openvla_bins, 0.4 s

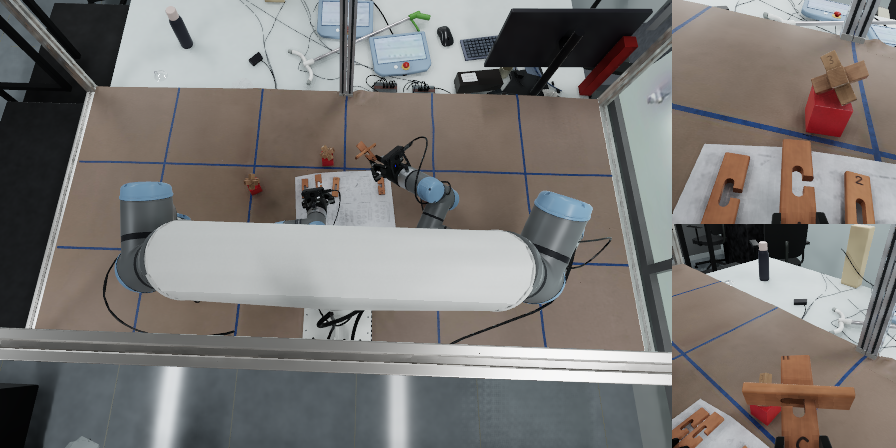R 146 -234 1498, -50 -42 76, 77 -62 16, 27. L -70 -128 1697, 2 -52 85, 98 -15 -11, 28. Camera 1635, -1 -30 -95

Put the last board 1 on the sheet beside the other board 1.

128 128 128 128 128 128 1 128 128 128 128 128 129 0
